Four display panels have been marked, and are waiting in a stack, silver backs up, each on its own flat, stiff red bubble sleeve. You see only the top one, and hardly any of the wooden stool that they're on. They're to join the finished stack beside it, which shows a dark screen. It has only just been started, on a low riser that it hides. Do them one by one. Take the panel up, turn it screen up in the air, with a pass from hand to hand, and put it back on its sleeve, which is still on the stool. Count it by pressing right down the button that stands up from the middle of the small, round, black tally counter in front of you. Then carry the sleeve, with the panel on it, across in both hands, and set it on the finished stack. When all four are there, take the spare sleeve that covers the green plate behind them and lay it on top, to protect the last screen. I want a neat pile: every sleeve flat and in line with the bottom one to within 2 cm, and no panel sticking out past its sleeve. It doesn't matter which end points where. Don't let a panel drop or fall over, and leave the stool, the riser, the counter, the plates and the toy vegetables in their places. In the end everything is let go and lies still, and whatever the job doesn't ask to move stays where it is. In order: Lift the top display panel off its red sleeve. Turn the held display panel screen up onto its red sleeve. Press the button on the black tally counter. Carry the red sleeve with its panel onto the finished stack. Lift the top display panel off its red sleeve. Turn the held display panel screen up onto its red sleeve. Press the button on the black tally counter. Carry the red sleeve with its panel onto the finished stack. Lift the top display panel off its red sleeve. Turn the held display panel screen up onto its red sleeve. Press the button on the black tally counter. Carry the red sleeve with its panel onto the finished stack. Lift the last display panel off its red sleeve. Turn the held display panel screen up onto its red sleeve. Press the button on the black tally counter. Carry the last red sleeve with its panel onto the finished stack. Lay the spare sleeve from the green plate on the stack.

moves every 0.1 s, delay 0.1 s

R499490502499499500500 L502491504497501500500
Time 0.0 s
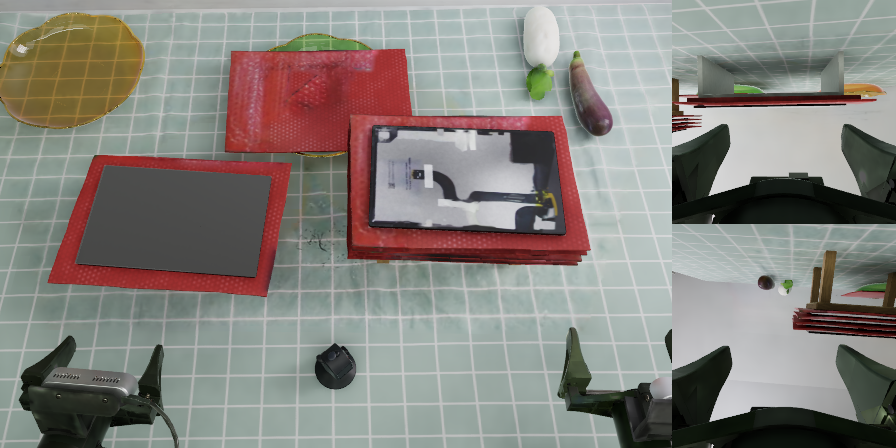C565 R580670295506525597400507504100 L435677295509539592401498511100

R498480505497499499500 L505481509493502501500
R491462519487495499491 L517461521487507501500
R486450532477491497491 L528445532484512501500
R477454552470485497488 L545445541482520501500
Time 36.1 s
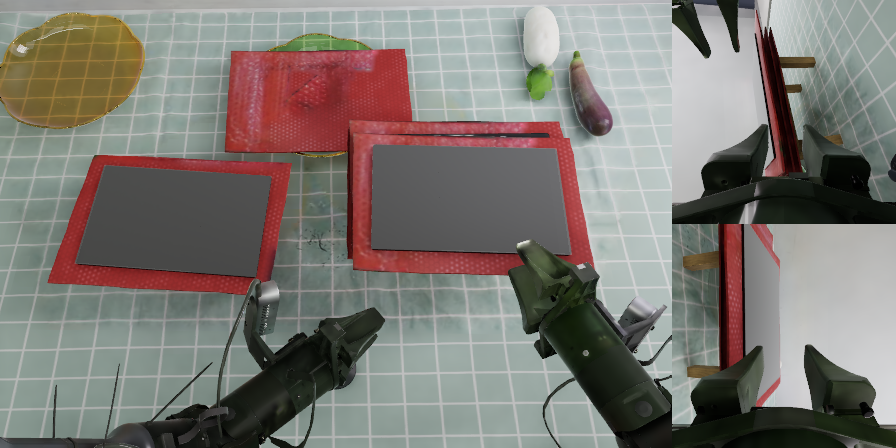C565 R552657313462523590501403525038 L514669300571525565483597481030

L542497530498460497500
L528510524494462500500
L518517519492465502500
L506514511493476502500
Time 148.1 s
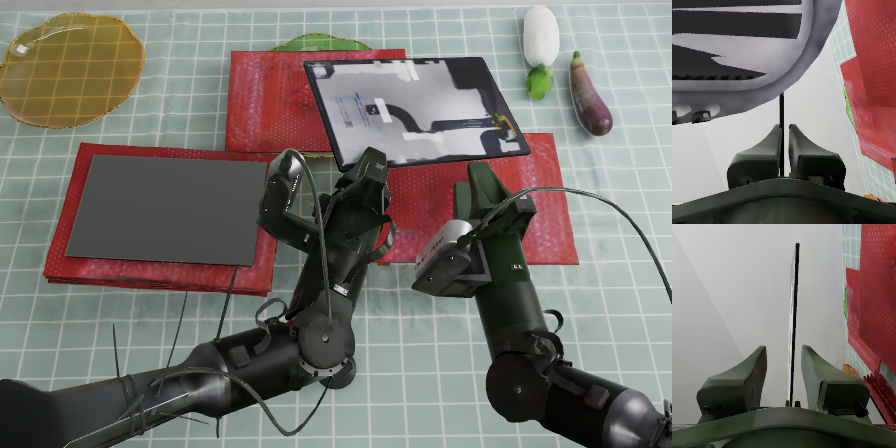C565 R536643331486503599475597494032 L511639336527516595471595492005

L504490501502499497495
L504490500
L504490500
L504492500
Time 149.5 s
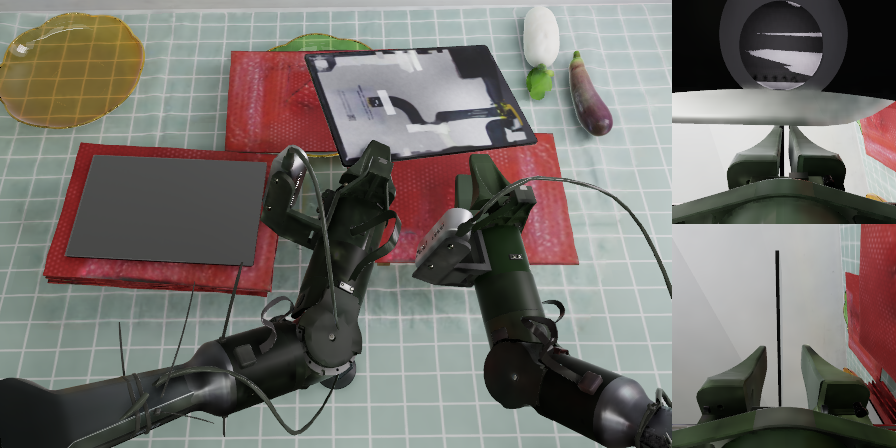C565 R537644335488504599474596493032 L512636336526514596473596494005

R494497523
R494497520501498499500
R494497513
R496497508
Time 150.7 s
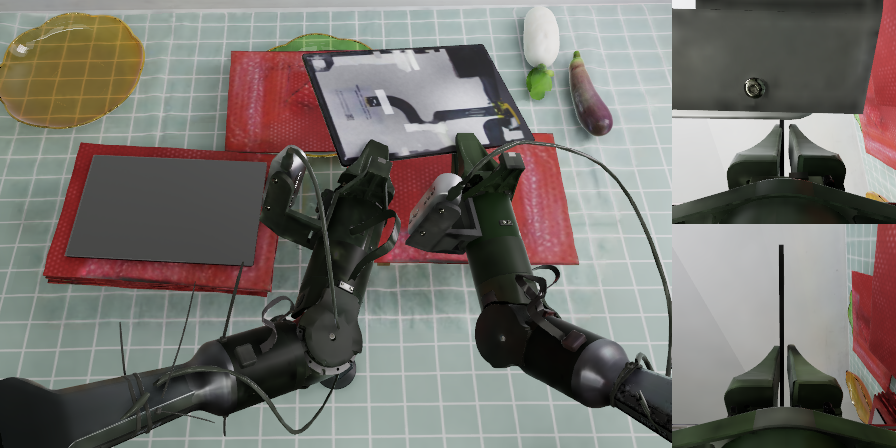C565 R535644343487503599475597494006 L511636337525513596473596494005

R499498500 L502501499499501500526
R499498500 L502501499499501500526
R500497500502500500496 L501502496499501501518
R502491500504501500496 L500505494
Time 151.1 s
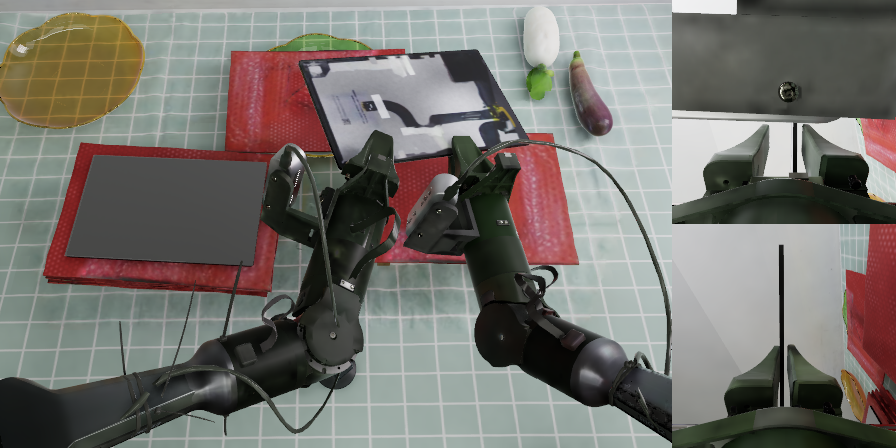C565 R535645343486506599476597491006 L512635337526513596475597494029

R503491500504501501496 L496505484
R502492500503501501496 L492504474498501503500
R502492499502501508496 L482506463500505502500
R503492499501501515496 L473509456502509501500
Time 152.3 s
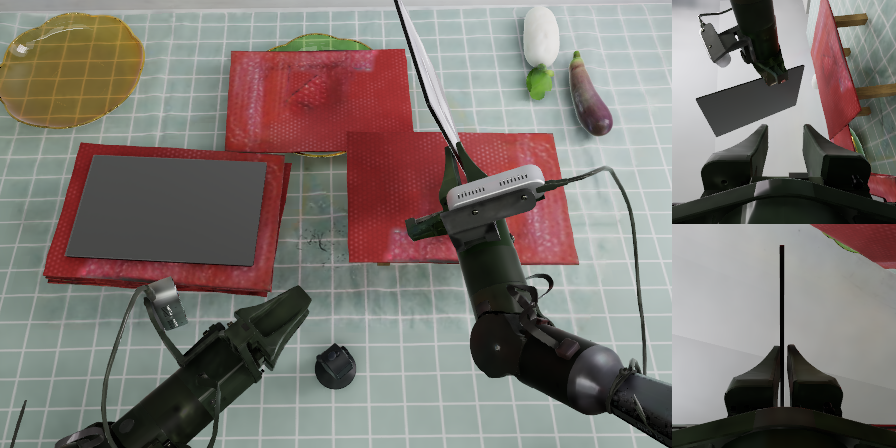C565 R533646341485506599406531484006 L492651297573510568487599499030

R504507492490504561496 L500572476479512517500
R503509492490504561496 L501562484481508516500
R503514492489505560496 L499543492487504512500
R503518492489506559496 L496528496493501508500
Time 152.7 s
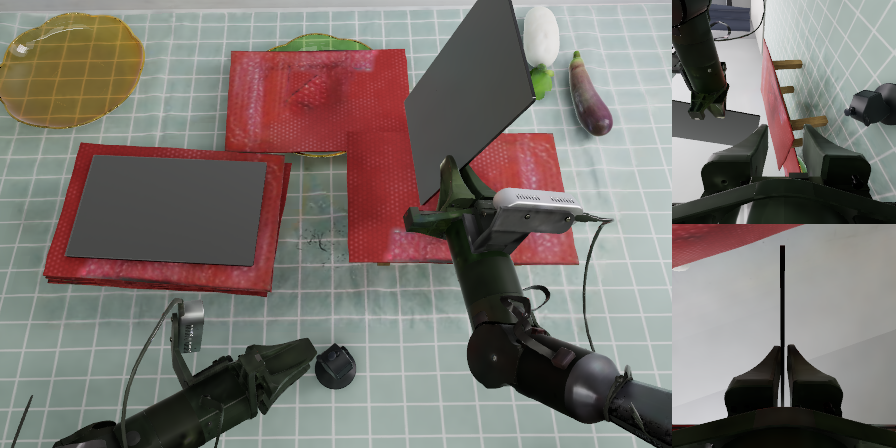C565 R533648339485508599408462489006 L493669289579531552473595483030

R502523492488507558496 L494518499496499505500
R501525493487507557496 L494515501497498504500
R501528493487508556496 L493514501497498504500
R501529493487509554496 L493514501497498504500
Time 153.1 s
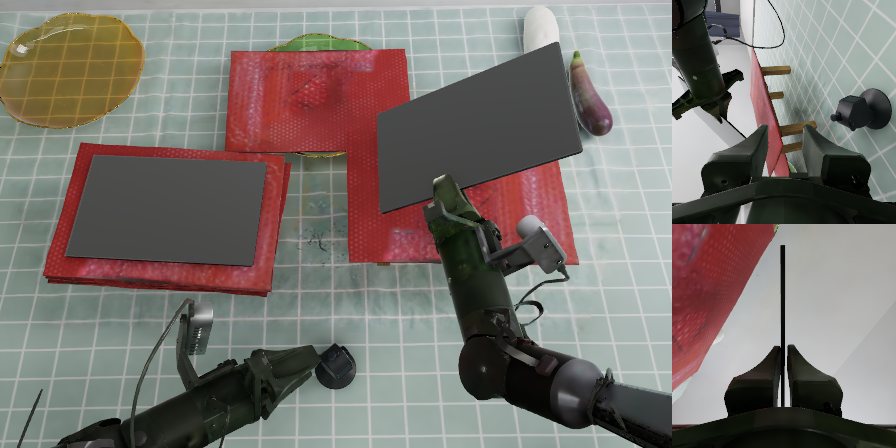C565 R532656337486514598452413505006 L493671288579535550471594482030

R502524494490508542496 L494512501498498504500
R503518496493507531496 L496509501498499503500
R504509497497505516496 L498505501
R505503498500503506496 L499502500
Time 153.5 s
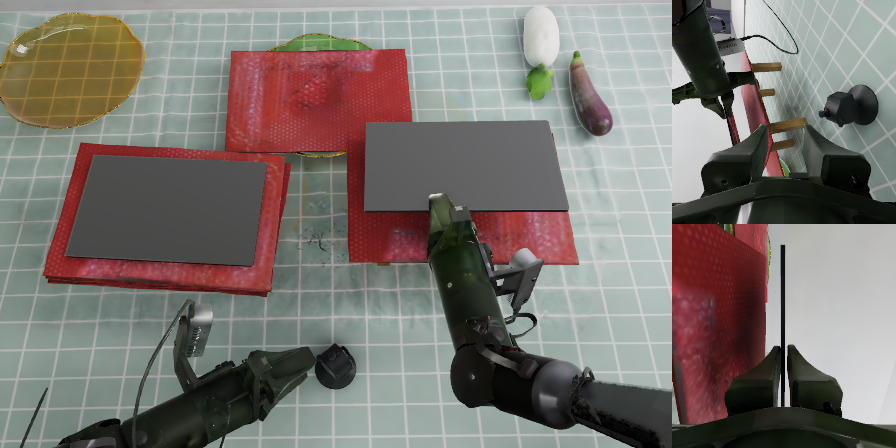C565 R531664335486520597498402520006 L492674289577538550468592479030

R506500498
R506499499502502498496
R505499499502502498496
R505499499502502498496
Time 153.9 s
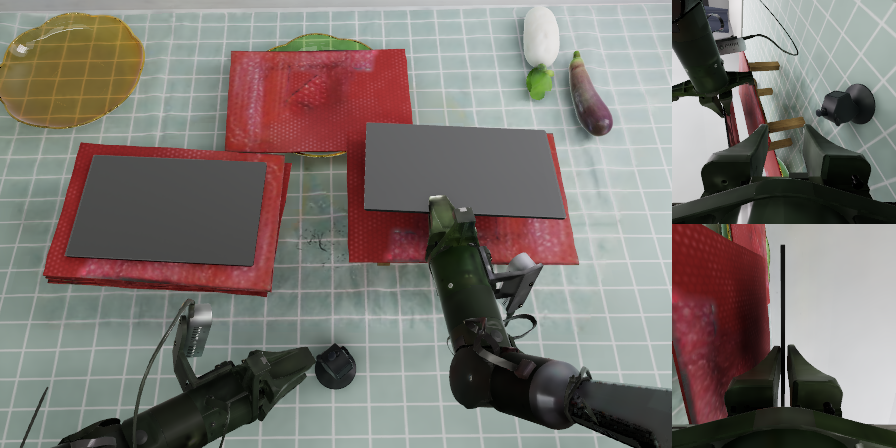C565 R531664335487520597502402520006 L491674289577539550468592478030

R504499499
R503500499
hold
hold
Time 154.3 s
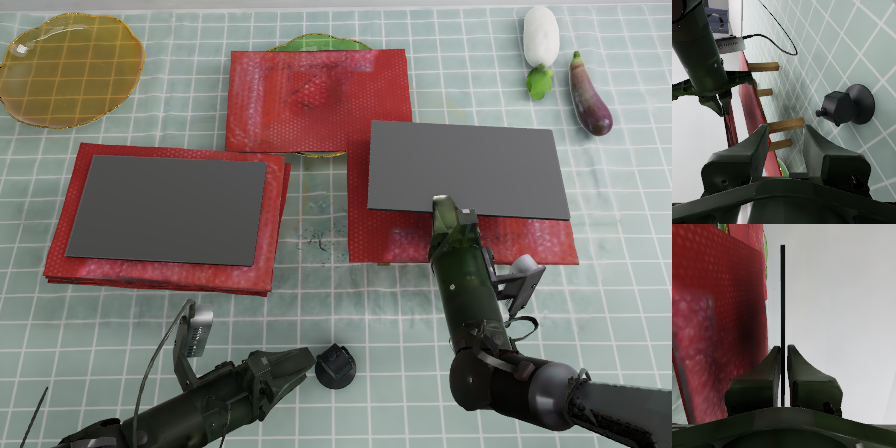C565 R532664335488518598502402519006 L492674289577539550468592478030

hold
hold
R499504500
R499508499500499500496
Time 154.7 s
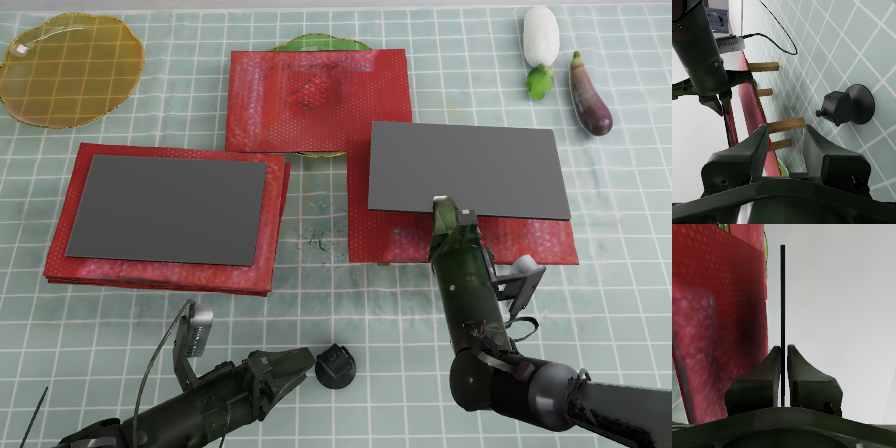C565 R532664335489518598501402519006 L491674289577539550468592478030

R498515499499498500496
R496520498499497500496
R495518499500497500496
R496514499
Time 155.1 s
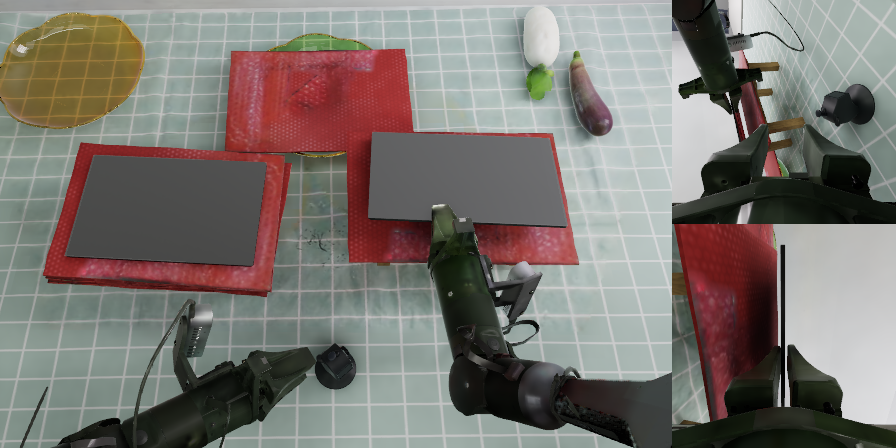C565 R532670334488520597499402520006 L491674289577539550468592478030

R497508500498498501523
R497504500495498502523
R497505500487499502516
R497506501479499502500
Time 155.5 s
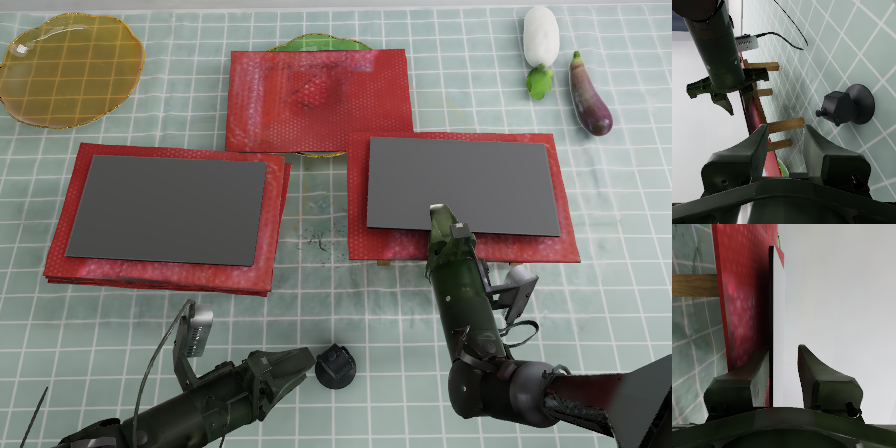C565 R532672334487521597499402521026 L491674289577539550468592478030

R497508501474499503500
R498509500473499503500
R498508496480499503500
R498506492487499503500
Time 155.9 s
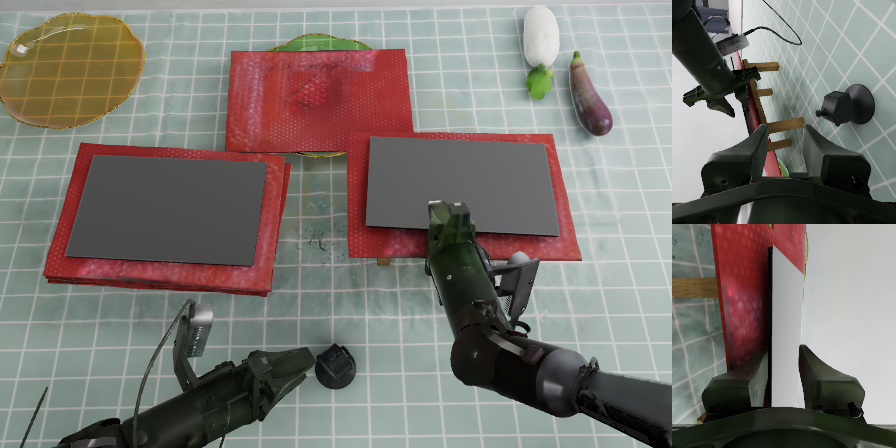C565 R532673335487542590499410543027 L491674289577539550468592478030

R498505487493499503500 L503501502
R498503483495499504500 L507503504
R499500479497498503500 L516505511
R500497476497498502500 L525504516502500497500
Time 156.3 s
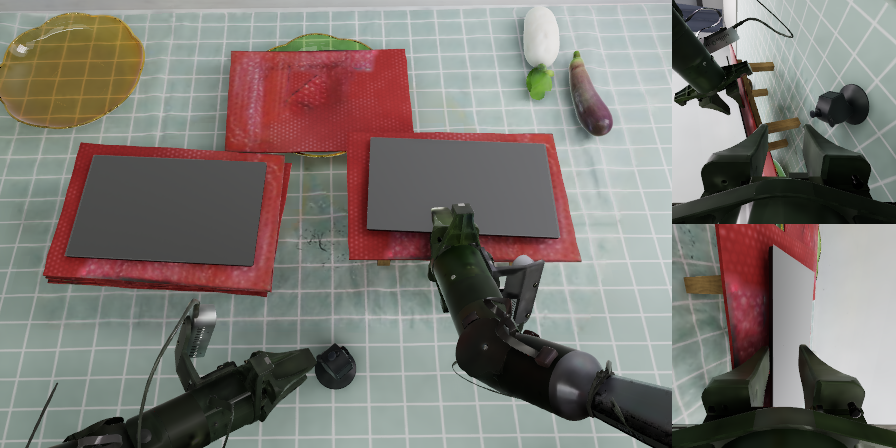C565 R533673332487548587501412548027 L492677289576542550465591477030

R504493479502496501500 L530505520503500496500
R508492482505494501500 L531506520503500496500
R513496486509491501505 L525509516503500496500
R515496489512487501505 L518511511503500496500
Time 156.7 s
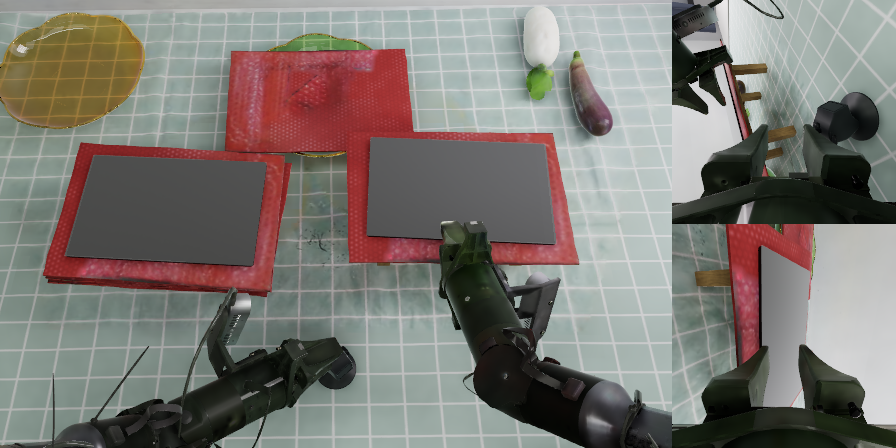C565 R535670326484543589498410544028 L500683294576543549464590476030

R518497491512485503506 L510513506502500496500
R521497490511485505500 L506514503502500497500
R523500489507486507505 L503514501
R524502488504487508500 L500514499
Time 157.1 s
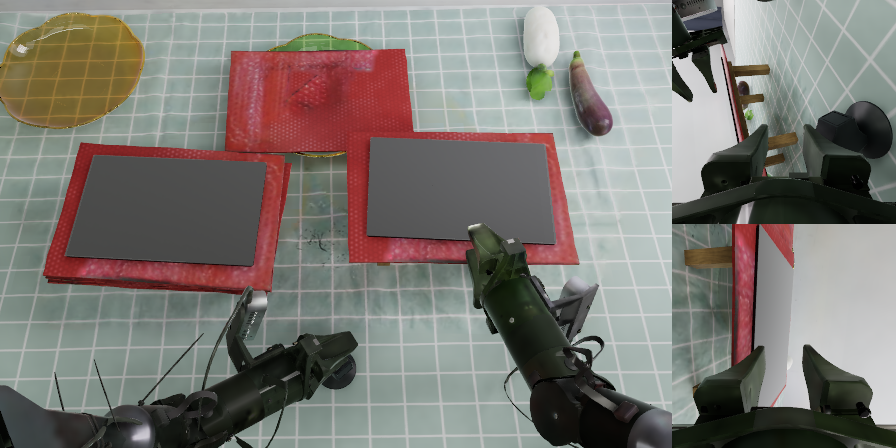C565 R543668324472529592495404528036 L504686297577538551469593479030

R520505488500490507500 L497513497
R516506488497492506500 L496512496498500504500
R510507491495495504500 L495502496497500505500
R506507495495498503500 L495493496497501505500
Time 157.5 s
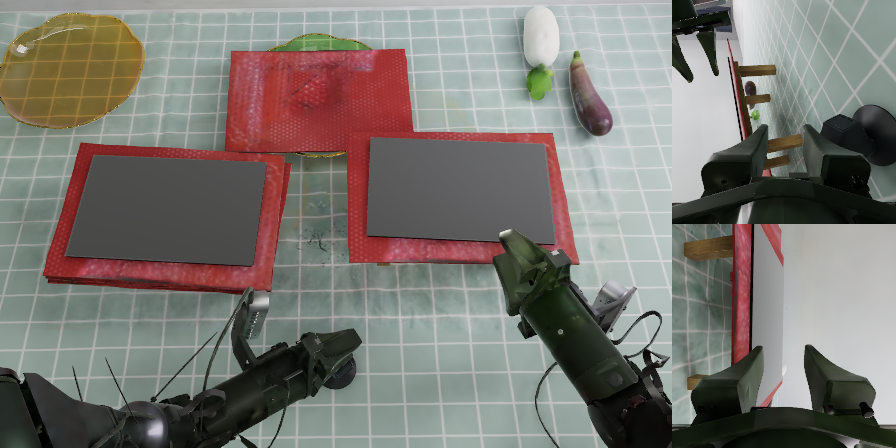C565 R550667321461522589499403524038 L505686298578535552471594481030

R503507496496499501500 L497477498499498501500
R504507498496501501500 L502461500502496497500
R504507498496502501500 L514453510505488491500
R504507498496502500500 L525450520508482487500
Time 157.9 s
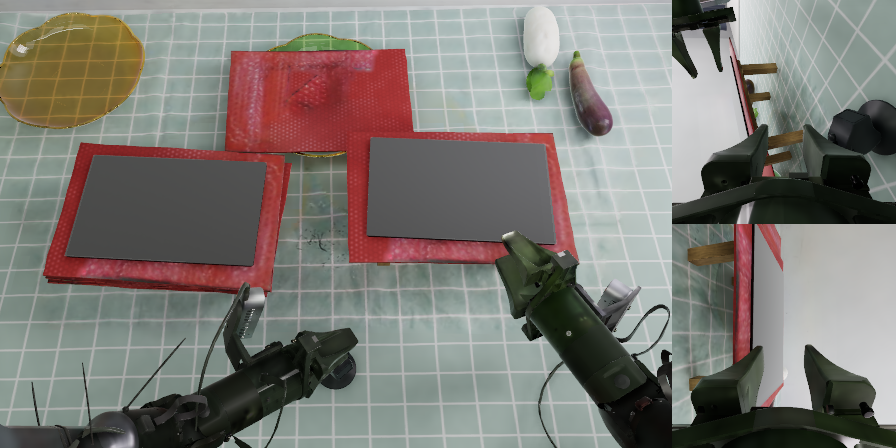C565 R551667321458522588500403524038 L504680297576537553470593479030

R504507499497502500500 L537462532507473489500
R503506499497501500500 L544476540506467492500
R503505500 L543496541502462497500
R502504500 L538509539499459499500
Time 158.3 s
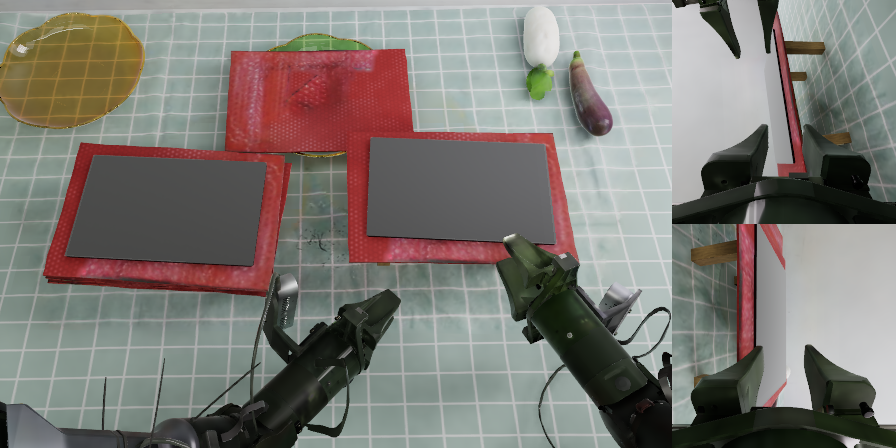C565 R551667320459523588501403526038 L518671307562526574485597479030

R500502500 L526518532495460501500
R500502500 L517523525492462501500
L506518515493472501500
L501512507494481502500
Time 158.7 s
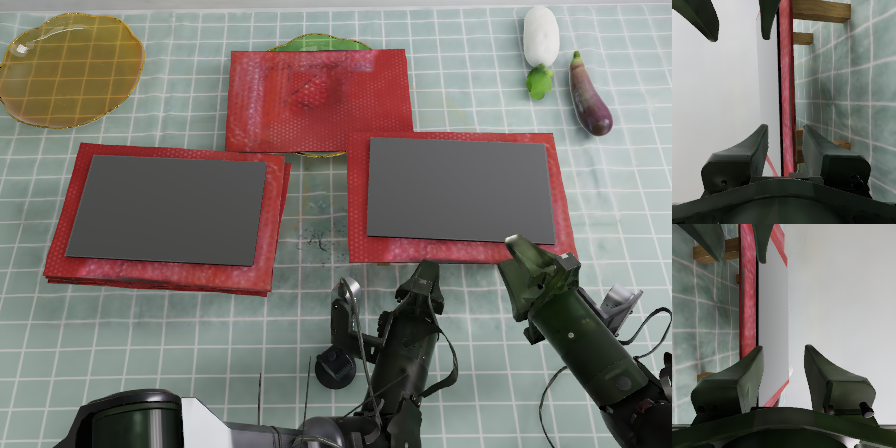C565 R552668320459524588501404527038 L528677318526530592496595470030

L498505501497490502500
L499500499499496501500
L499497498
L500496498
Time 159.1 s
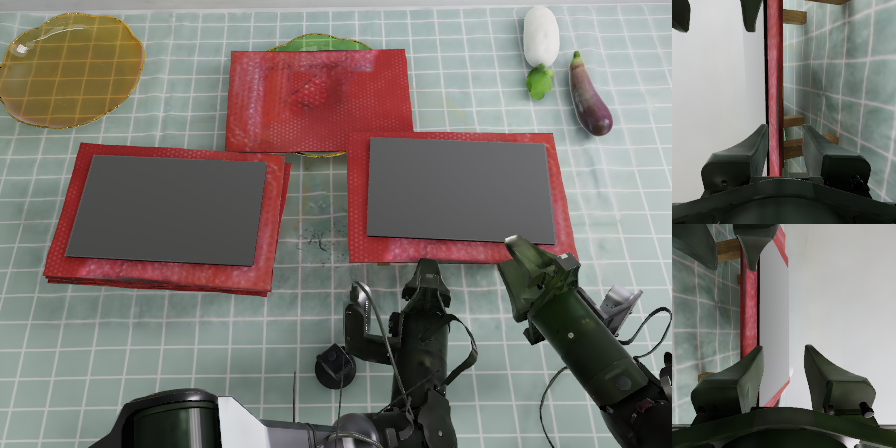C565 R552668320459524588501404527038 L528680319515534593499594465030

L500497498
L500497498
L500497498
L500497499
L501497499
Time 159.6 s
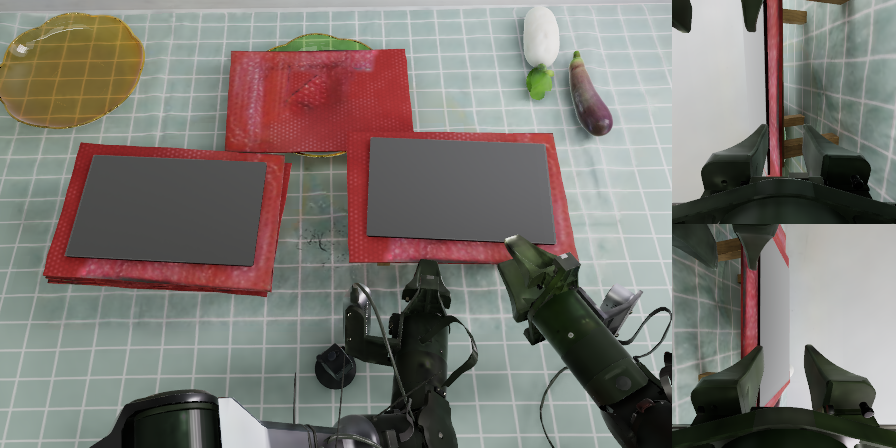C565 R552668320459524588501404527038 L528680319514534593498594466030

L501498500
hold
hold
hold
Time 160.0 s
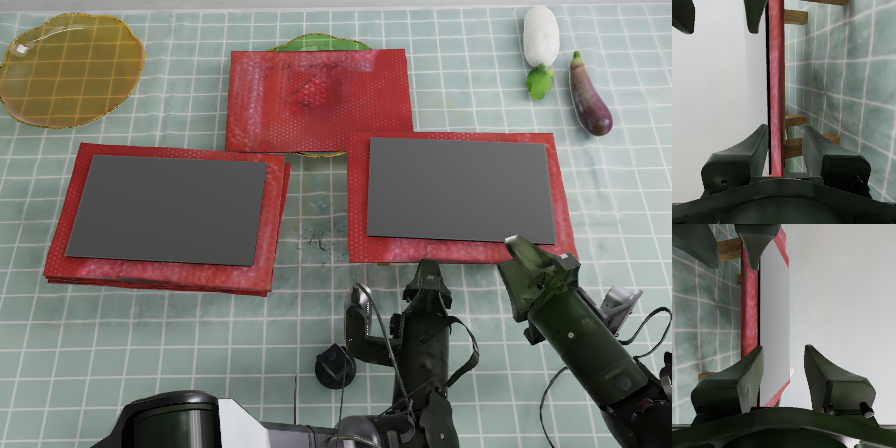C565 R552668320459524588501404527038 L528680319514534593498594466030

L500500503
L500500507
L501501514
L502503520
L503505524
L504507524
L505506518
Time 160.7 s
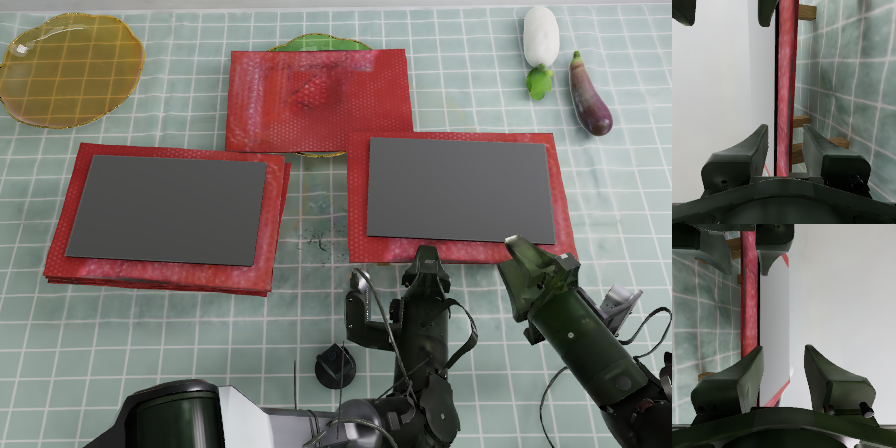C565 R552668320459524588501404527038 L528679324513533593500594466030

L505505514
L504500508501502501500
L503495504
L503487503503502501495
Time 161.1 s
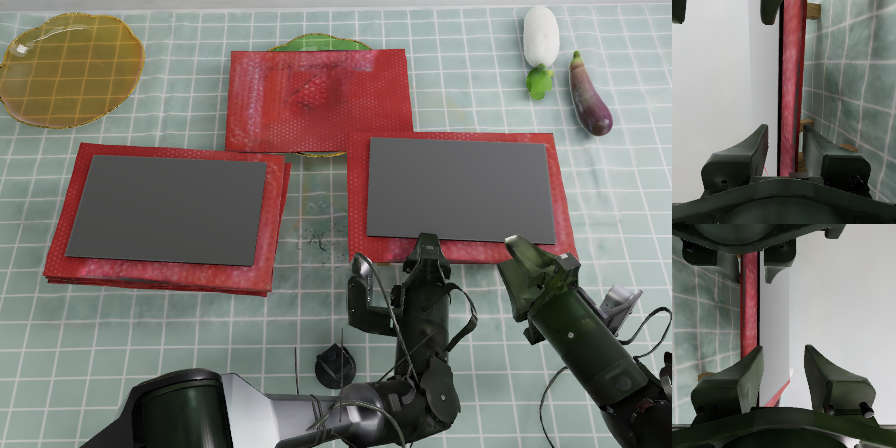C565 R552668320459524588501404527038 L529679328513533593500594466030

L502479503505502501495
L501474503506501500493
L501469504506501499500
L501472504506500499500
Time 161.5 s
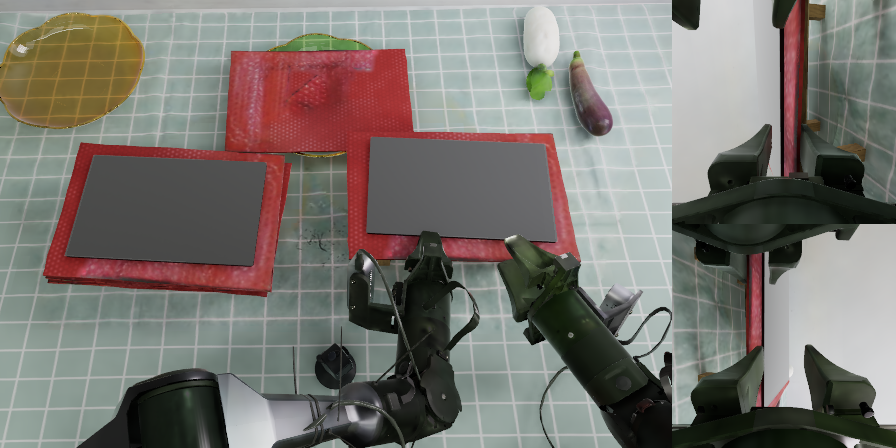C565 R552668320459524588501404527038 L529677328513532594498595468023

L501477504505500499500
L501484503504501499478
R499500500 L501488503503501499478
R497501505 L501488503502501499492
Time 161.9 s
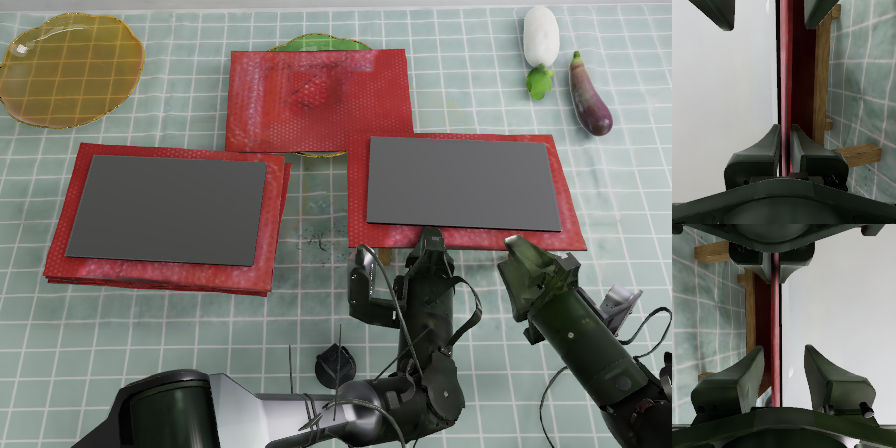C565 R552668320459524588501404527038 L529672329513529595498596471006

R496501510 L501491502
R493500517 L501491502
R492498522 L501491501
R493498520 L502492500502501499497
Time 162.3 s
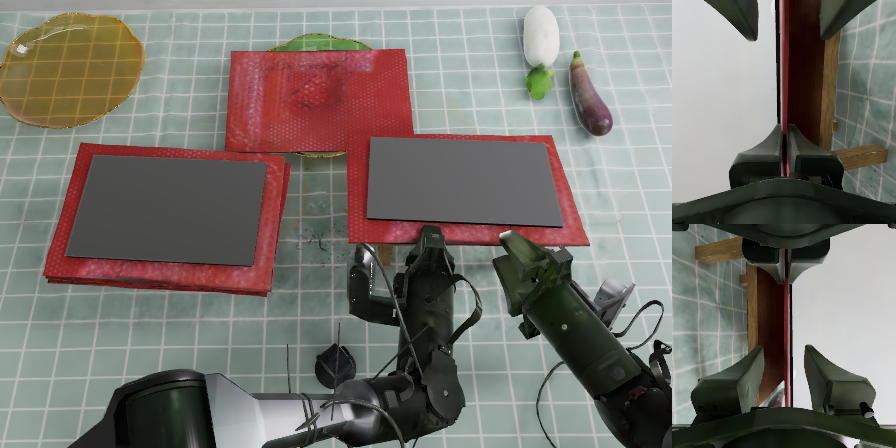C565 R550670323459526587501404529038 L529671329513528595499596472003

R494498516 L502493500
R496497509502501500462 L501494501
R498497505501501499462 L501495501
R500497503501501499477 L501495501
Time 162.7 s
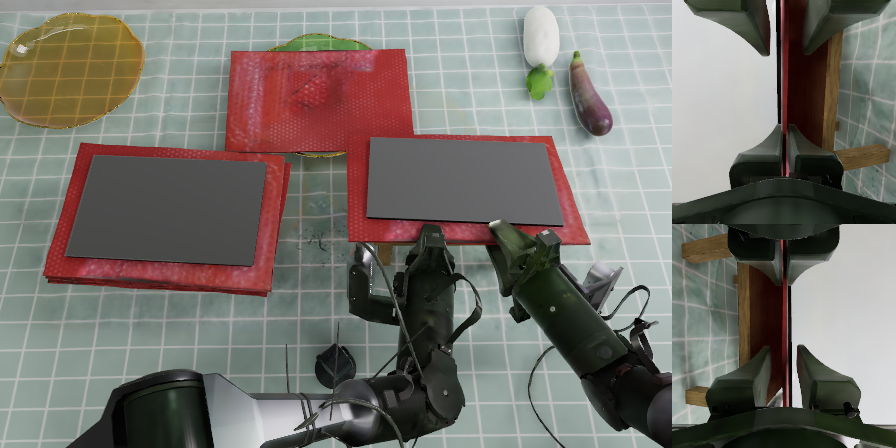C565 R549670328459525588501404528014 L529670329513528595499596472003

R500498502 L501495501
L501496501
L501496501
L501496500
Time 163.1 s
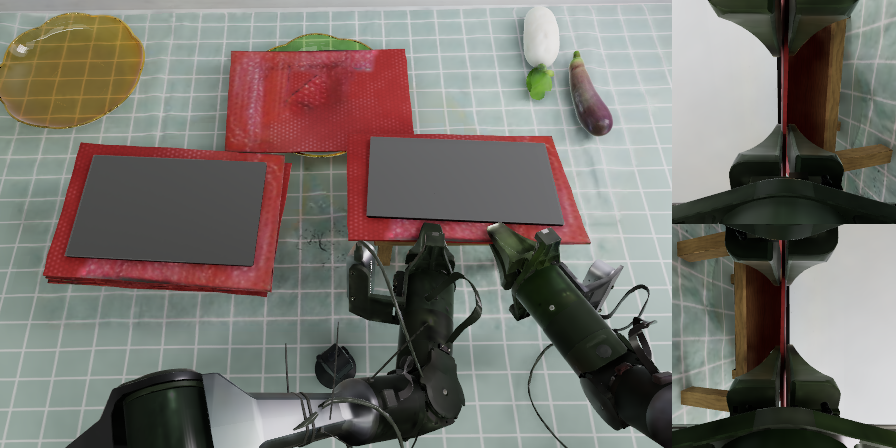C565 R549669328459524588501404527003 L529670329513527595499596473003

L501497500
L501497500
R500497501 L501495500
R500495501 L501493500
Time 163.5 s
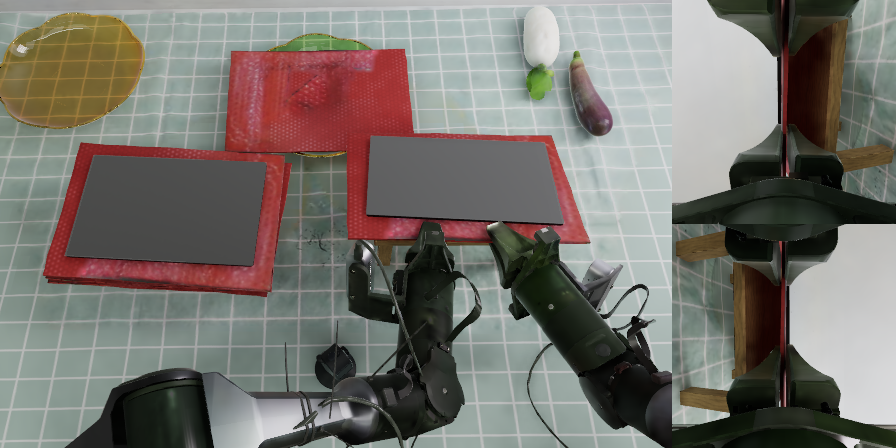C565 R548669328459525588500404527003 L529670330513527595499596473003

R500489501 L501488500
R500484502 L501484501
R500484502500500501498 L502483501
R500487501 L502486500
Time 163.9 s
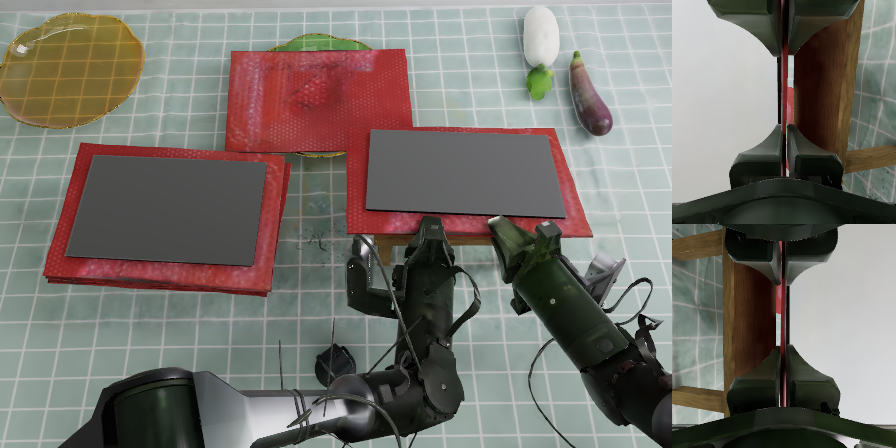C565 R548665329460524588499404526003 L529666330514526596500597474003

R500493500 L502492499
R500497500 L503496498
L503498499
L503498498
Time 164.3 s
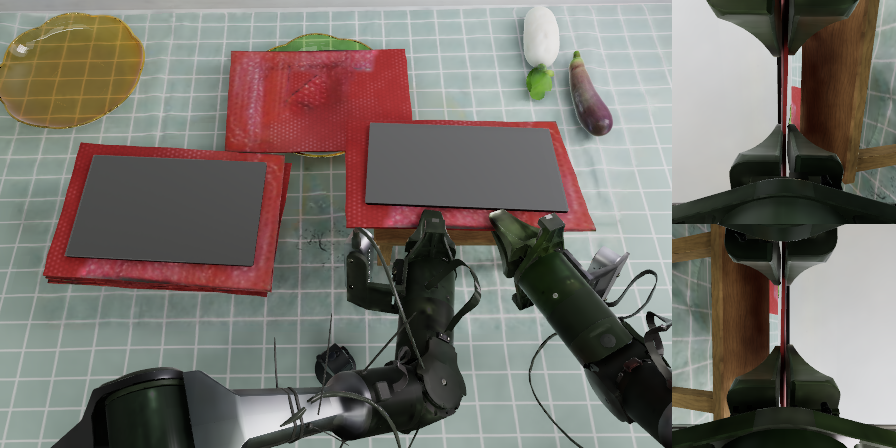C565 R548663329460524588500404526003 L528664330513526596499597474003

L503499498
L503499498
L503499498
L503499498
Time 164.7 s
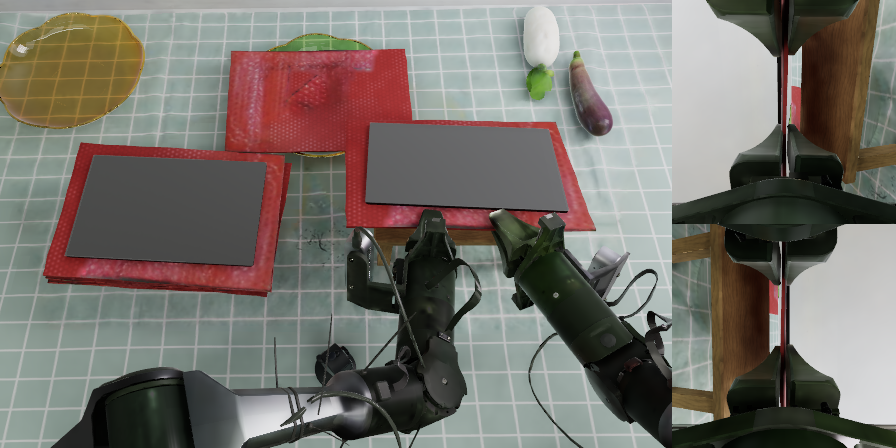C565 R548663329460524588500404527003 L528664331513526596499596474003

L502499499
L502500499
L502500499
L502500499
L502500499
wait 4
R498498500 L499498499
R496496500 L497497499
R489490501501500500498 L489492500
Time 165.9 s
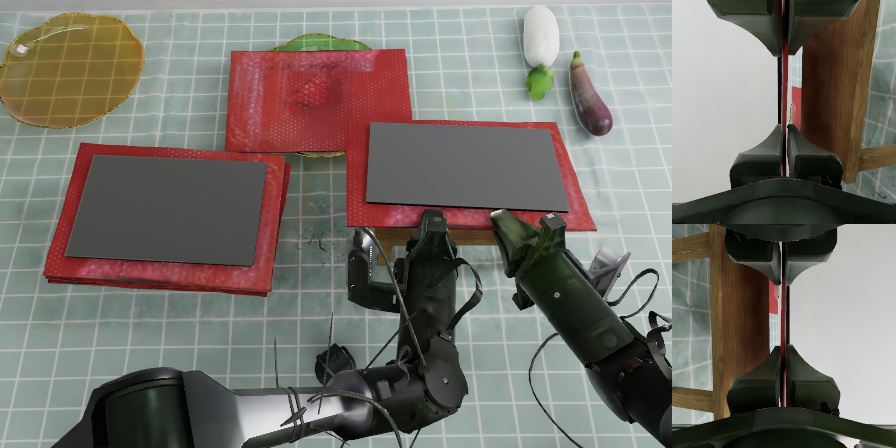C565 R548663329460525588500404527003 L529663330513526596499596474003

R481486502502501501498 L481487501
R467481503503502501498 L467483503501501501498
R458479503503502500498 L458481504502502500498
R444480503504503499498 L444483504503503500498
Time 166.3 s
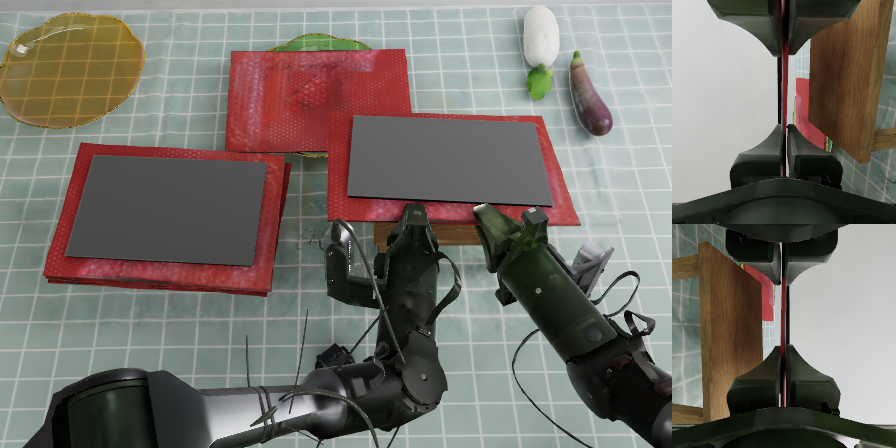C565 R541659330460523589502403526003 L521659331513526596498597474003

R434483504504503499498 L433486504504503499498
R421488503504504499498 L420492504504503499498
R414492502504504499498 L412495503504504499498
R407497499504504499498 L406500501504504499498
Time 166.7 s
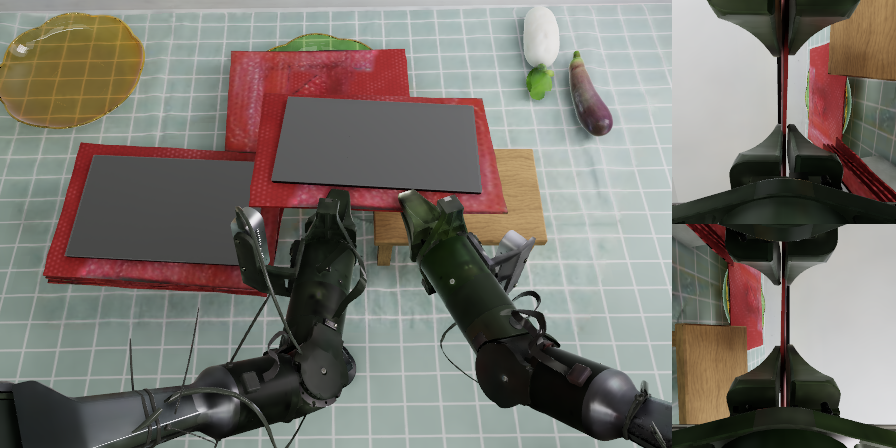C565 R517653331460519590502402522003 L497653332514522597498598478003

R404502497504504499498 L404505500504504500498
R407508495504504499498 L407510497504503499497
R410512493504504499498 L413513496504503499497
R443510494503503499498 L443511495503502499497
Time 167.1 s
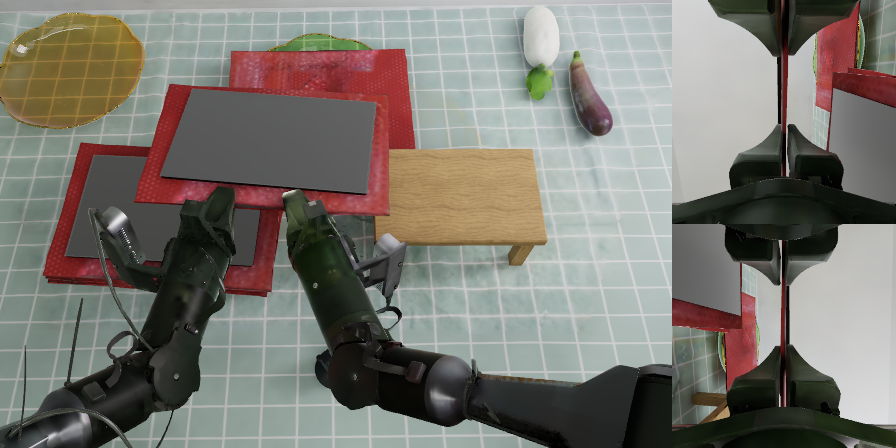C565 R484654331463515592502401517003 L465654333517517597497598483003

R451512493503502499498 L452512494503502499497
R471508495 L471508496502502498497
R460510494503501498498 L464510494502502498497
R472508495 L473508495502502497497
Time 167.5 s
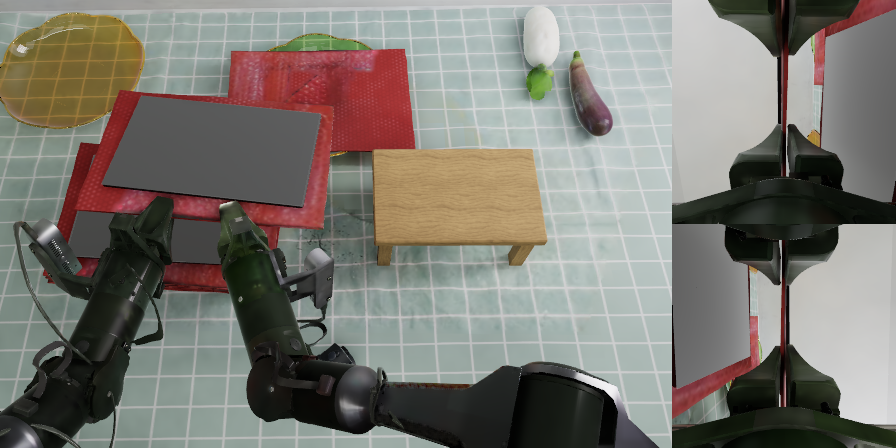C565 R468658330465513593503401515003 L449657332519516597496599485003

R469509493503501498498 L470511492502501497497
R468511491503501497498 L470512491503502496497
R472511492503501497498 L474512492503501496497
R479510493502501497498 L481511492502502496497
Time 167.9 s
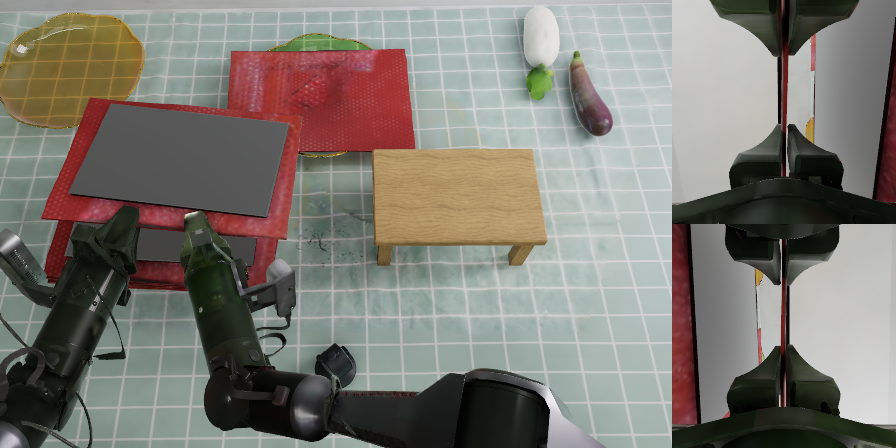C565 R457661328465512593504401514003 L438661330520515597495599486003

R489506495502501497498 L491506494502501496528
R494502497502500497498 L496503496502501496528
R499500498502501497498 L497503496501499496519
R500495498503501497498 L494507495499496496500
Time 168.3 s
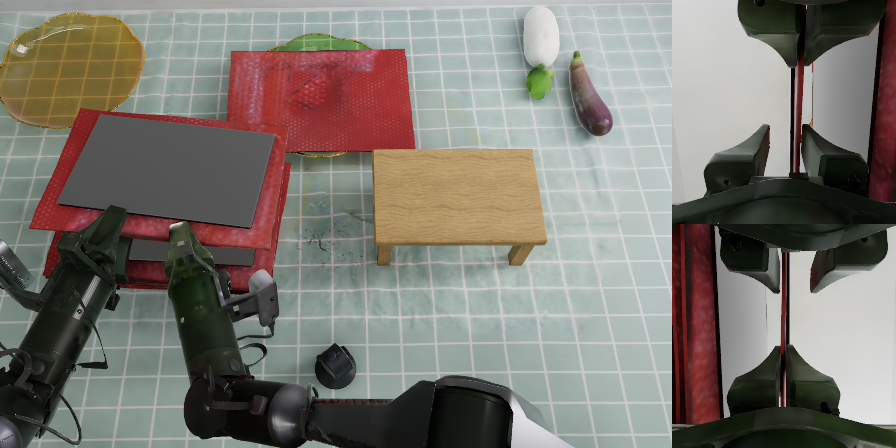C565 R453664327466512593504401514003 L436661329524512596495599489029

R500494498503500497498 L492507489499492497500
R500494499503500497498 L490506482499488497500
R501494499503501498498 L487505479499486498500
R501494500503501498498 L486505479499485498500
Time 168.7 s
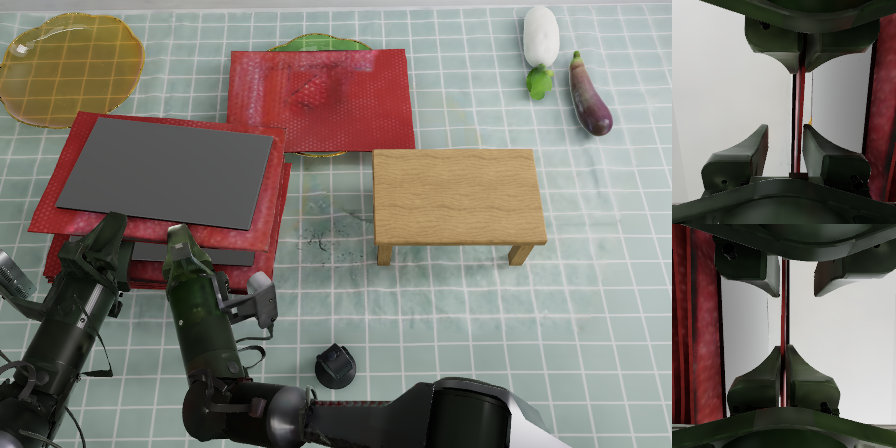C565 R453665326465512593503401514003 L437661326520512597496599489030

R502494501503501498498 L486506485499488498500
R503495503502501498498 L487507491498491498500
R504496503 L488508495498494498500
R504497503 L490507496498495499500
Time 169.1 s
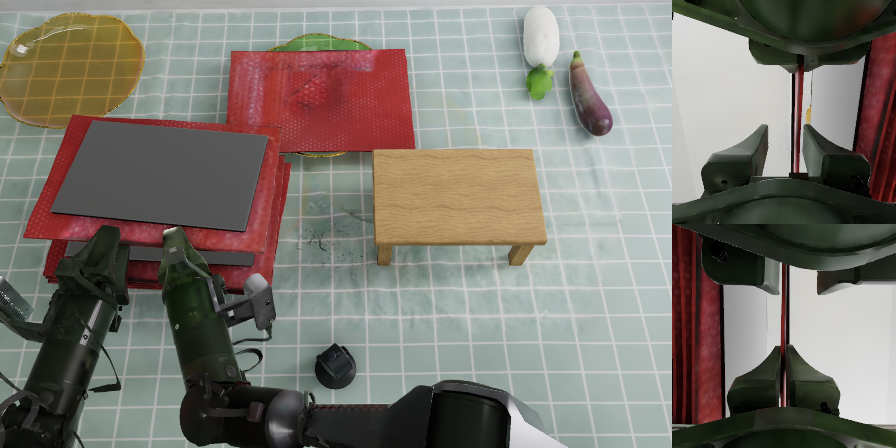C565 R452664325465512593501401513003 L435660323513511599497599489030

R503497503 L490507497499495498500
R503498502 L491508497499496498500
R502498501 L492507498499496499500
L495506498
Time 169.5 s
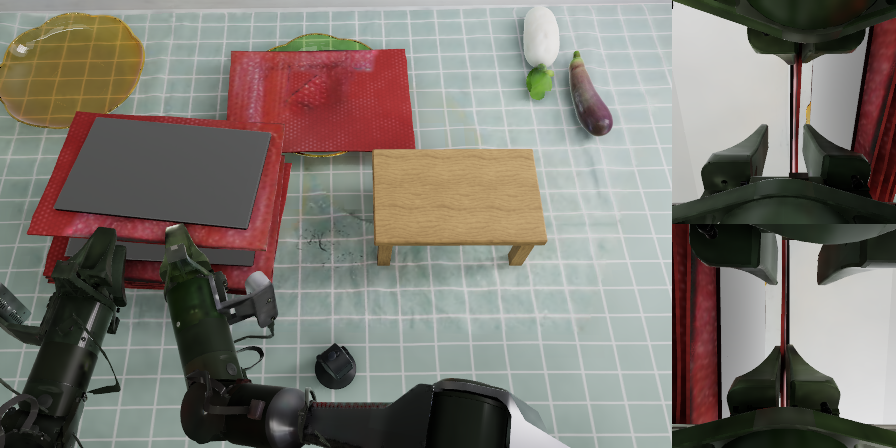C565 R453664326466511593500401512003 L434660322511511599498599489030

L497504499
L499504500
R499498499 L500502500
R499498499
